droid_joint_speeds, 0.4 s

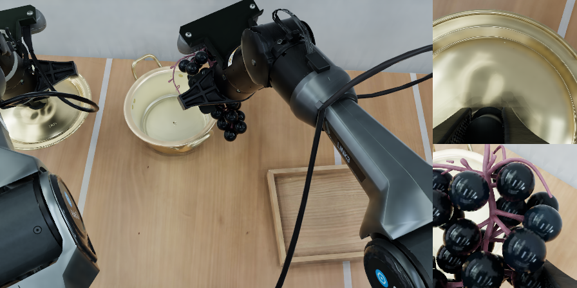R joints 28 102 -81 6 47 -9, 383 73 155, 37 30 -88, 57 -82 -4, 65. L joints 30 100 -80 -4 57 12, 352 357 145, 30 10 -95, 36 -93 1, 22. Camera -1 47 707, 46 4 -89, 8 -100 0

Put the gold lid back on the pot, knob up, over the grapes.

[0.13, 0.21, -0.23, 0.00, -0.13, 0.00, 0.45, 0.00, 0.00, -0.01, 0.00, 0.00, 0.00, 0.88]
